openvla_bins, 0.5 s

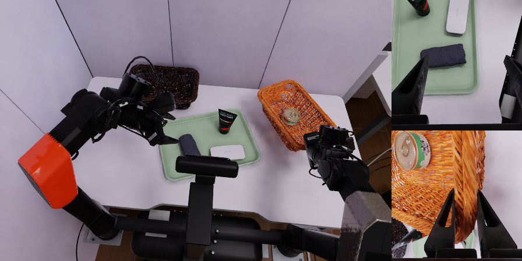R 389 51 823, 15 -17 97, 29 95 12, 20. L -63 -3 693, 71 21 67, 22 84 -50, 78. Camera 855, 2 -53 -85

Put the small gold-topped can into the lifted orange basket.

138 119 174 126 138 141 0 128 128 128 128 128 127 216
